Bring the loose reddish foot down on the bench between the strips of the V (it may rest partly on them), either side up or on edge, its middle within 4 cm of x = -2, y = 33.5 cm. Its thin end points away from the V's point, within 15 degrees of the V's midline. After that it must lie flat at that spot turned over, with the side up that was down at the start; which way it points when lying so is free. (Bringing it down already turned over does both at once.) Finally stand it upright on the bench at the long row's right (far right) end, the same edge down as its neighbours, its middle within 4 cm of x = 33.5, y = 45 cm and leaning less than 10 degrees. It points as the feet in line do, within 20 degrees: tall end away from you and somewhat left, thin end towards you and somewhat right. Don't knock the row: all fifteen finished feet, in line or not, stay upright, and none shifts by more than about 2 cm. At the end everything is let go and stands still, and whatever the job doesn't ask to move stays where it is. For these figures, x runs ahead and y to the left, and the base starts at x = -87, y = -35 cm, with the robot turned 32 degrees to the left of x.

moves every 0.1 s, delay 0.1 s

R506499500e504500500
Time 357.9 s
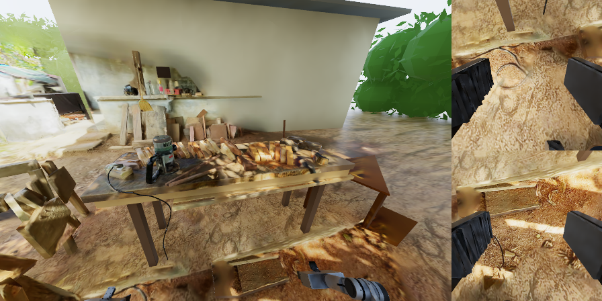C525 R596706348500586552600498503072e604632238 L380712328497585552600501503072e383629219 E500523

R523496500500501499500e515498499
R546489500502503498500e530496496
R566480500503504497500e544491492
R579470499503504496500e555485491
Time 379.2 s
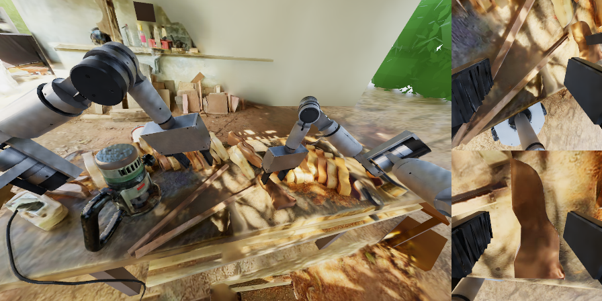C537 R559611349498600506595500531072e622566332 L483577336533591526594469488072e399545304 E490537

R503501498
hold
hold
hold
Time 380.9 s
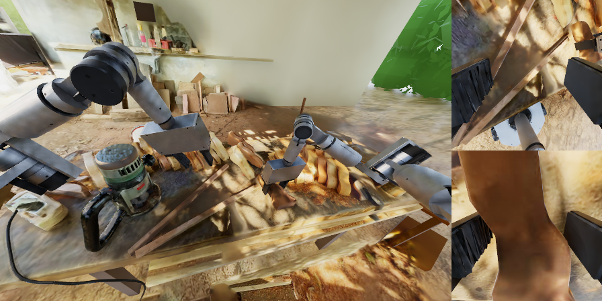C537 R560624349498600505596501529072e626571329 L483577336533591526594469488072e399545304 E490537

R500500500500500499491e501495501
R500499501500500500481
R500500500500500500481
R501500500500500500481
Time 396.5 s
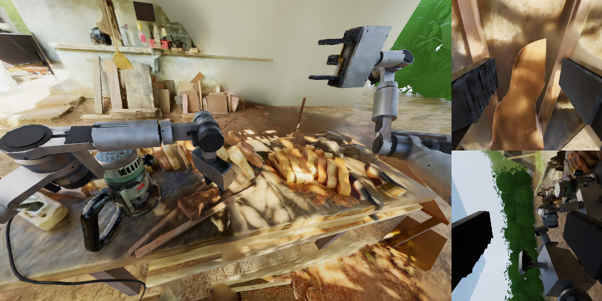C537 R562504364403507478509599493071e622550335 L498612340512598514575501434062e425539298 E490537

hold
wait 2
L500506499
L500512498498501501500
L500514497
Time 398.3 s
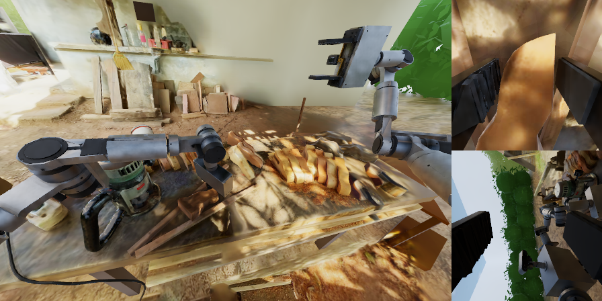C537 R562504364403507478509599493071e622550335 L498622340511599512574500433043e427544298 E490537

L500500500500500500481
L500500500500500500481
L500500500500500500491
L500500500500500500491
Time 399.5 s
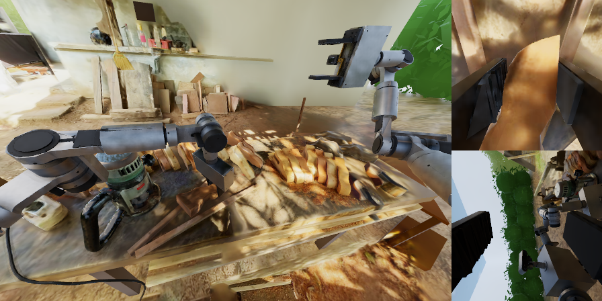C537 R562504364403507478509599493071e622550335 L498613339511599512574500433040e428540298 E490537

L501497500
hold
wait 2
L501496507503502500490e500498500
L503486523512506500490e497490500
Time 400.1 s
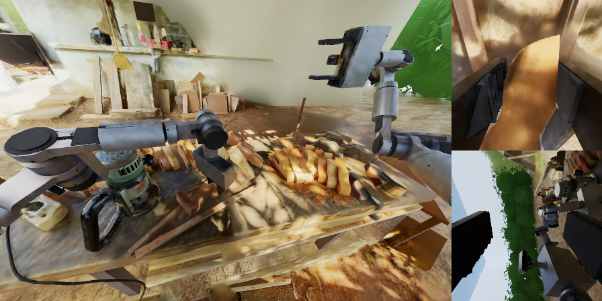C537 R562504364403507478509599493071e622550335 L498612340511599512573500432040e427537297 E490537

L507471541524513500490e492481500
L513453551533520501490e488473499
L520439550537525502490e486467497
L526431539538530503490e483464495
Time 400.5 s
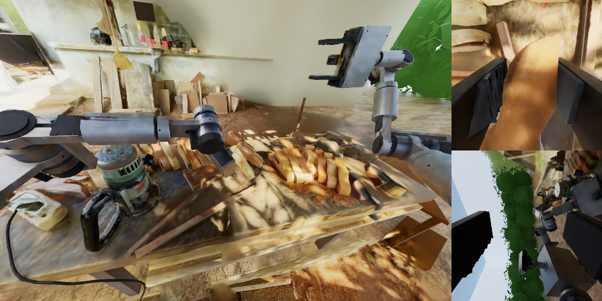C537 R562504364403507478509599493071e622550335 L505594359520584550552534422040e423528296 E490537

L529431521537534505490e481463493
L530438502534534508490e481465491
L528452486529533509490e483469490
L523468476523529509490e484474491
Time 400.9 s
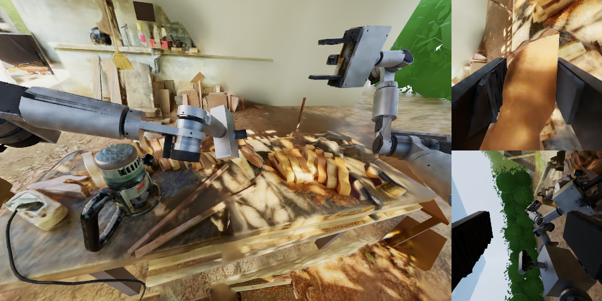C537 R562504364403507478509599493071e622550335 L517571363542559569513571431040e417516294 E490537

L514481476516522508490e488480492
L507490484509513505490e493488495
L501497494504505502490e497495498
hold
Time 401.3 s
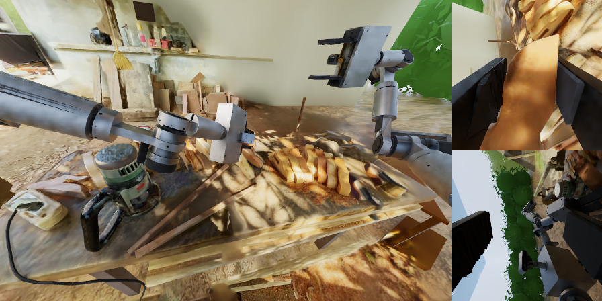C537 R562504364403507478509599493071e622550335 L524564354556550566488583446040e413509291 E490537

hold
hold
hold
R496503501501500499500e498501501
R487511504504500497500e492503502
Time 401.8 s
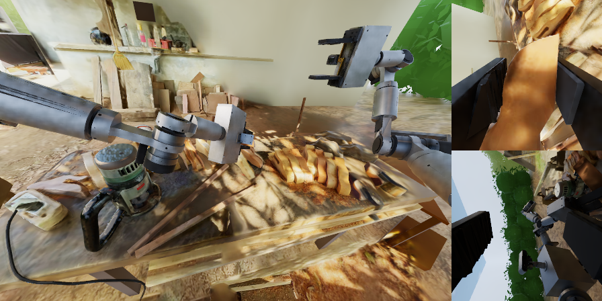C537 R561504364403507479509599493071e620551335 L523564354556550566488584447040e413509291 E490537

R474522508508500495500e485507505
R463530511513499494500e477510506
R455537512517498492500e470511507
R449542511519498491500e465512506
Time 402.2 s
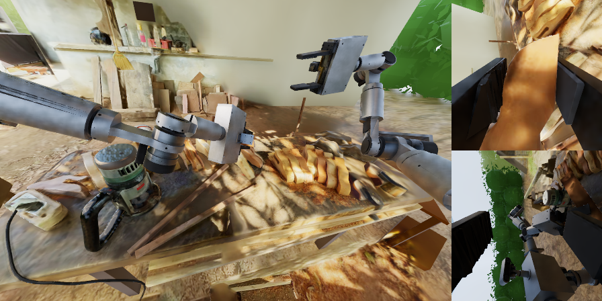C537 R547517369404521480519597513071e612554337 L523564354556550566488584447040e413509291 E490537

R445544508521496490500e462513505
R445544506523494489500e459511503
R447541504524493489500e458510501
R450538501524493490500e459510499
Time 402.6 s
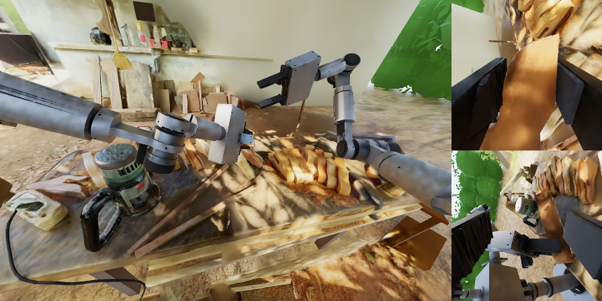C537 R527534372410539484530585543071e598558338 L523564354556550566488584447040e413509291 E490537

R455533499523493491500e462509497
R462527499520493491500e466506496
R470520498517493493500e471503495
R477513497512495495500e478503496
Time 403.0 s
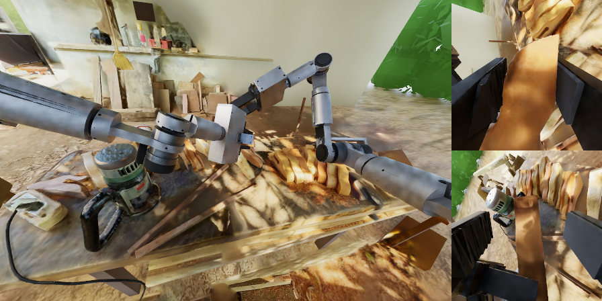C537 R509548372417556491534562571071e583561337 L523564354556550566487584447040e413509291 E490537

R487508498507497497500e487502497
R495503499503499499500e495500499
hold
hold
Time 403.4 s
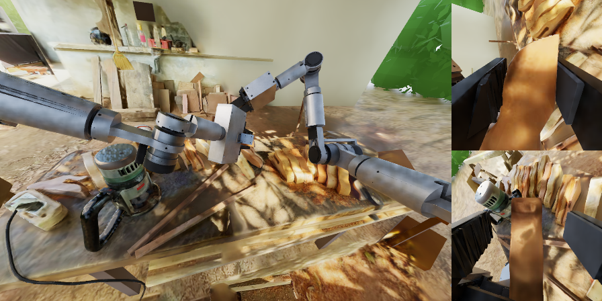C537 R504550371420559493533553578071e577562336 L523564354556550566487584447040e413509291 E490537

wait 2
R491507499e496505498
R474521496e488517494
R470524494499500501500e486521492
R485513496e493512496
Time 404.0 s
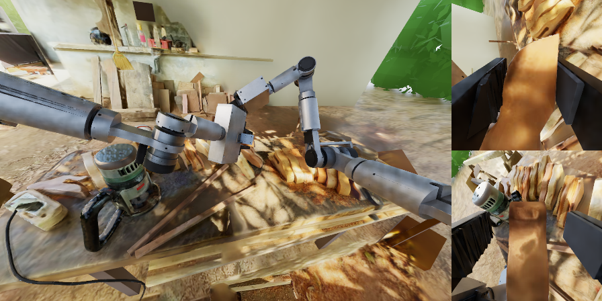C537 R496556369419559493532554578071e575565335 L523564354556550566488584447040e412509291 E490537

R497504499
hold
hold
hold
R500499500500500500491
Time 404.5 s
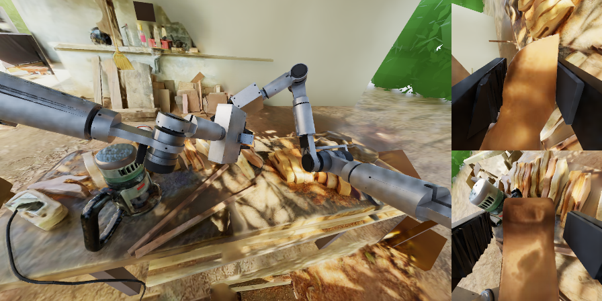C537 R495558369420559492533554577071e574568334 L523564354556550566487584447040e413509291 E490537

R500500500500500500491
R500500500500500500481
R500500500500500500481
R500500500500500500481
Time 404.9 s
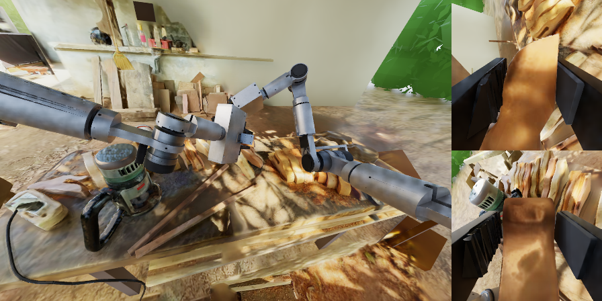C537 R495558369420559493533554577047e574568334 L523564354556550566487584447040e413509291 E490537

R500500500500500500481
R500500500500500500481
R500500500500500500481
R500500500500500500491
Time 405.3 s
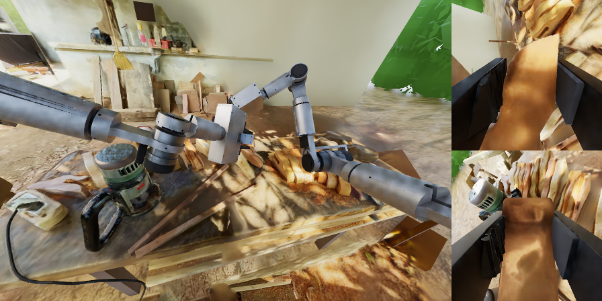C537 R495558369420559493533554577037e574568334 L523564354556550566487584447040e413508291 E490537

R500500500500500500491
R500500500500500500491 L501500500500500500519
L501500500500500500519
L500500500500499500506
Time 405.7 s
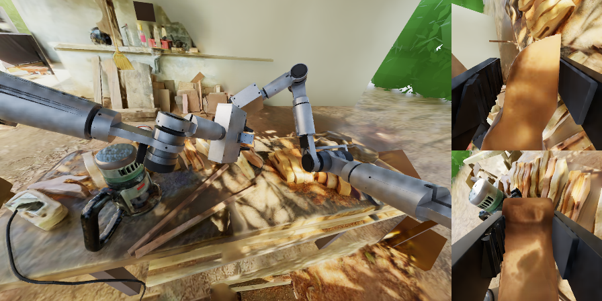C537 R495558369420559493533554577037e574568334 L523564355556550566487584447058e413508291 E490537

hold
hold
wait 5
L493494493e492494498
L481483479e478485494
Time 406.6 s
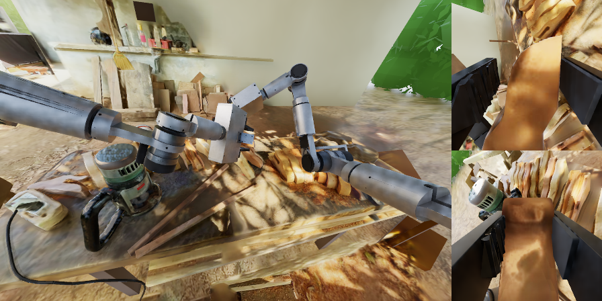C537 R495558369420559493533554577037e574568334 L523564354556550566487584447058e412508290 E490537

L480480476e476483492
L490489488e487491495
L498497498
hold
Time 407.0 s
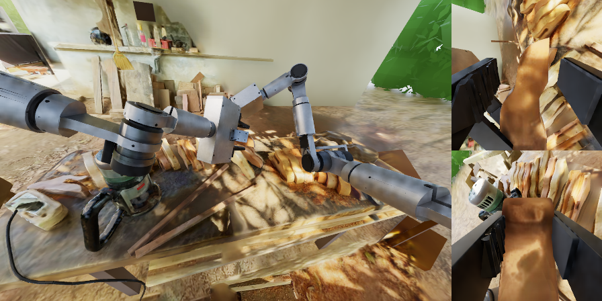C537 R495558369420559493533554577037e574568334 L517558347556549566487584448058e406503288 E490537

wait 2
L496500500496497498500e496501501
L485499499488489491500e490504503
L471500496478479484500e481507506
L459506489469471481500e475511508
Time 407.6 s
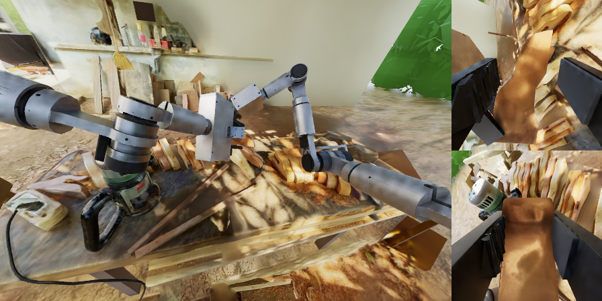C537 R495558369420559493533554577037e574568334 L512558347552553567503577437058e403504289 E490537

L451511478463467481500e471514509
L447515467461467483500e469516508
L448515458463469486500e469517507
L453513455468474491500e472516505
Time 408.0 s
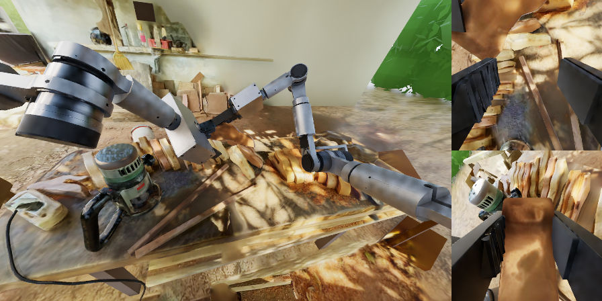C537 R495558369420559493533554577037e574568334 L491563336538575555556529422058e391510292 E490537

L463509461475482495500e478513503
L478504476485490497500e486508501
L492501491495497499500e495503500
L499500499
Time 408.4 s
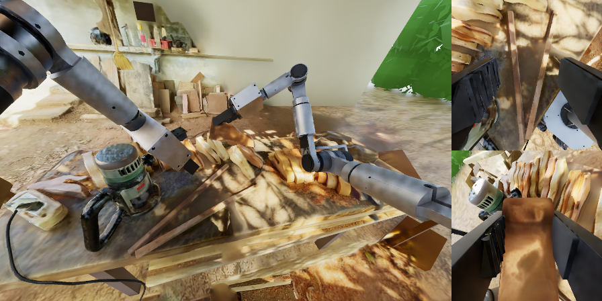C537 R495558369420559493533554577037e574568334 L477566323533586538575501433058e383514293 E490537

hold
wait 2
R499500505500502500490e499500500
R495501519501506500490e497498500
R490503536502510501490e494495499
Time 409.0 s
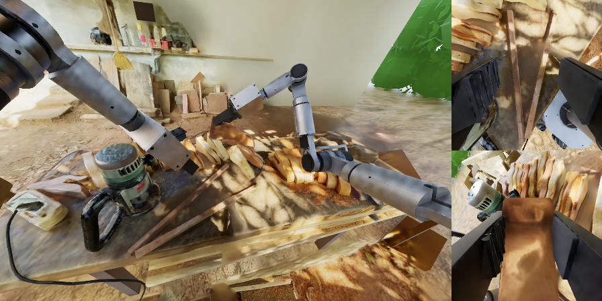C537 R495558374419559497536553576037e573567334 L477566323533586538575501433058e383514293 E490537

R488506551503514501490e491493499
R490512562504518499490e489491498
R493517568506519496490e487489498
R498523570508518493490e486487497
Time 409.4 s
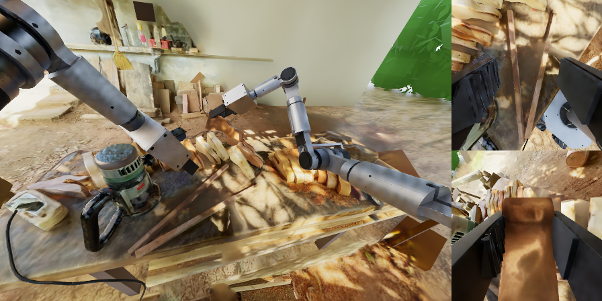C537 R491563396422559518553549569037e570565333 L477566323533586538575501433058e383514293 E490537

R503525567510517491490e486487497
R509528561512516489490e486489496
R511527552512513487490e487489496
R510525542512509486490e488486496
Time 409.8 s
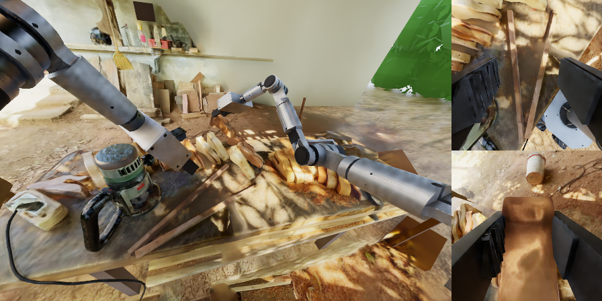C537 R494576427442565549577525558037e563559332 L477566323533586538575501433058e383514293 E490537

R510519534512506486490e489487496
R507515524510503488490e490489496
R504510516507502490490e493491497
R501505509504501494490e496493498
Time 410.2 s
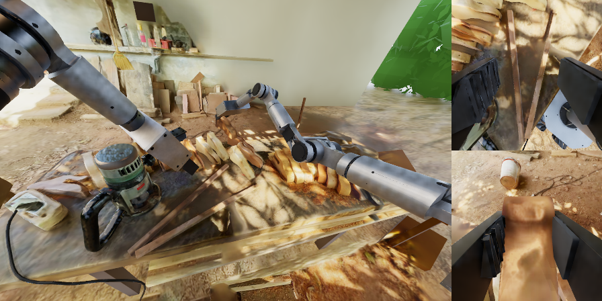C537 R498583439457565562583502555037e560555330 L477566323533586538575501433058e383514293 E490537

R500501503e499498499
hold
hold
hold
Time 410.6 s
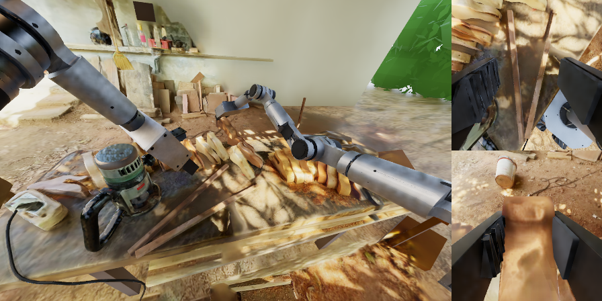C537 R497583440458565563584500555037e559554330 L477566323533586538575501433058e383514293 E490537

hold
R500505499
R500512498
R500511499
R500511500
R500514499
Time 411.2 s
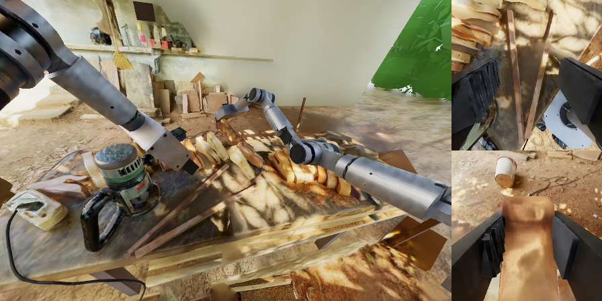C537 R498587439458565563583500555037e559558330 L477566323533586538575501433058e383514293 E490537

R500515500
R500515500
R501515500
R501515500
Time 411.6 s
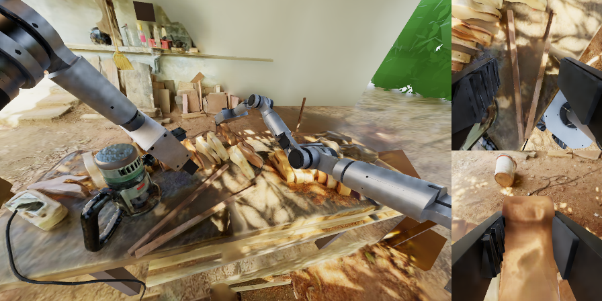C537 R498593439458565563584500555037e559562329 L477566323533586538575501433058e383514293 E490537

R500515500
R499514499
R500514499
R500514500
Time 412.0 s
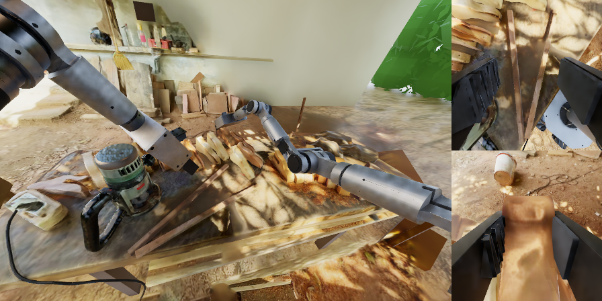C537 R498599439458565563584500555037e559566328 L477566323533586538575501433058e383514293 E490537

R500515500
R500515500
R500515500
R500514499
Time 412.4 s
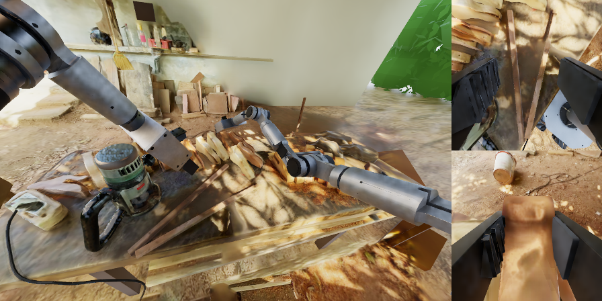C537 R497605439459565564583499555037e560569328 L477566323533586538575501433058e383514293 E490537

R500515499
R500514500
R500510500
R500506500
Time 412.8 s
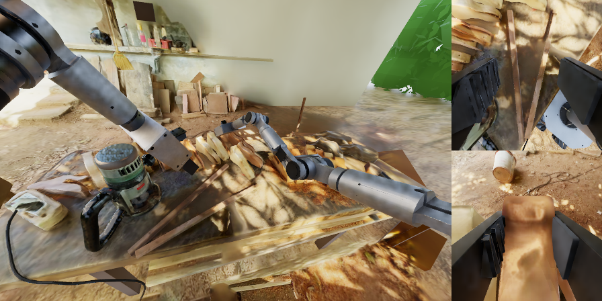C537 R498610439459565563583499555037e560571327 L477566323533586538575501433058e383514293 E490537

R500504500
R500503499
R500502499
hold
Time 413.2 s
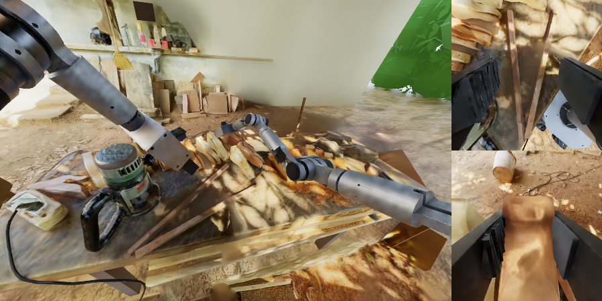C537 R498611439459565563583499555037e560572327 L477566323533586538575501433058e383514293 E490537

R500500500500500500514
R500500500500500500508
hold
hold
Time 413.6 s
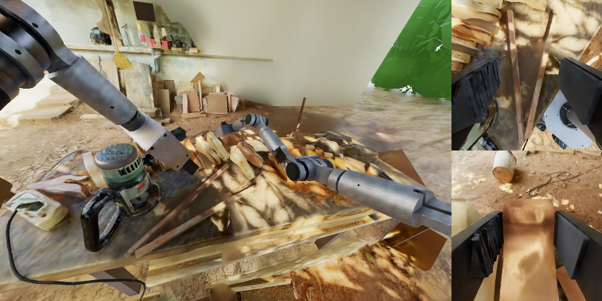C537 R497611439458565563583499555045e560572327 L477566323533586538575501433058e383514293 E490537

hold
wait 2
R501495498
R503489496
R504487496
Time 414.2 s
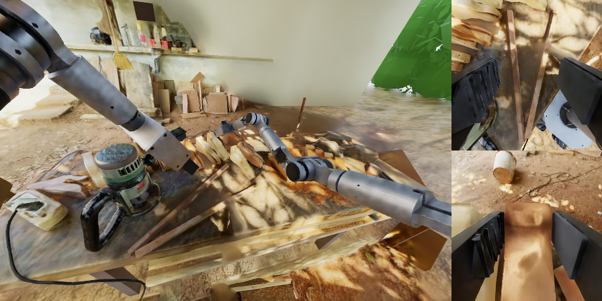C537 R498607439458564564583500555045e560573327 L477566323533586538575501433058e383514293 E490537

R504488495
R503488495
R503488496
R503491497
